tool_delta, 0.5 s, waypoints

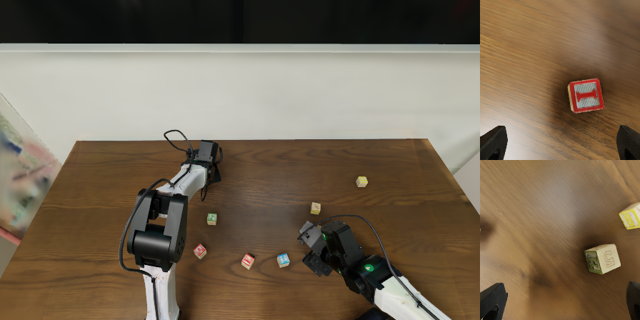R 233 746 292, -13 80 59, 66 -38 65, 82. L -139 761 547, -20 83 51, 93 0 36, 74. Camera 840, 0 77 64, 100 -1 0

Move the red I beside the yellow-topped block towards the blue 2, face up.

R524494497508500486499 L521519524505495492497
